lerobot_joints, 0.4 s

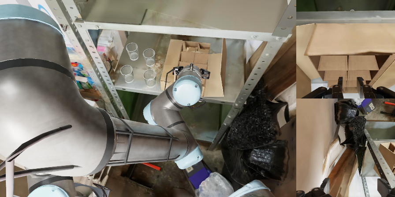R joints 44 -127 110 -95 -69 -42, 376 -370 425, 50 0 -87, 0 100 0, 87. L joints 35 -65 123 -183 -52 -41, 579 -7 96, 76 -2 -65, 3 100 1, 30. Camera 72 -1 751, 46 19 -87, 20 -97 -11
{"right_j1.pos": 44.0, "right_j2.pos": -126.8, "right_j3.pos": 110.1, "right_j4.pos": -95.1, "right_j5.pos": -69.2, "right_j6.pos": -41.9, "right_grip.pos": 99, "left_j1.pos": 34.7, "left_j2.pos": -64.7, "left_j3.pos": 123.4, "left_j4.pos": -183.4, "left_j5.pos": -52.3, "left_j6.pos": -41.0, "left_grip.pos": 34}

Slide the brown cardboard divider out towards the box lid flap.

{"right_j1.pos": 44.0, "right_j2.pos": -126.8, "right_j3.pos": 110.1, "right_j4.pos": -95.1, "right_j5.pos": -69.2, "right_j6.pos": -41.9, "right_grip.pos": 100, "left_j1.pos": 34.7, "left_j2.pos": -63.9, "left_j3.pos": 123.2, "left_j4.pos": -184.5, "left_j5.pos": -52.1, "left_j6.pos": -41.0, "left_grip.pos": 34}
